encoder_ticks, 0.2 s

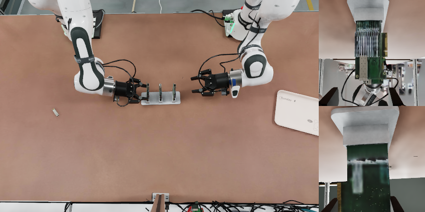R joints 56 35 -29 -123 115 109 33, 459 -62 111, -1 93 -36, -100 -1 2, 66. L joints -29 20 13 -136 -100 108 -27, 443 173 166, 2 -96 -29, 100 2 0, 66. Camera 862 25 1042, -33 -2 -94, 0 100 -2
2688,2447,1717,649,3352,3285,2425,66,1715,2273,2197,499,910,3279,1744,66

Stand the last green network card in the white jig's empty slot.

2678,2458,1725,629,3375,3260,2393,26,1715,2273,2197,499,910,3279,1744,66
